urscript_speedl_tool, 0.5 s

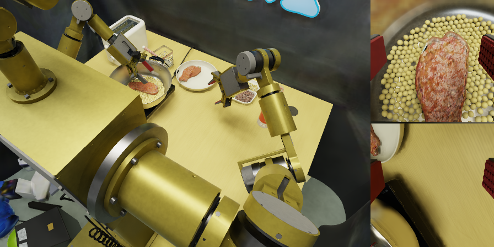R 117 732 680, -34 84 42, 33 52 -79, 77. L -162 735 787, 61 78 -16, -24 -1 -97, 74. Camera 863, 0 81 58, 100 0 0

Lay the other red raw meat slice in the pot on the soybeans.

speedl(in_tool([0.000, 0.000, 0.000, 0.00, 0.00, 0.00]), a=5) # right
rq_move(14) # right
speedl(in_tool([0.043, -0.024, -0.026, 0.09, -0.01, -0.10]), a=5) # left
rq_move(7) # left
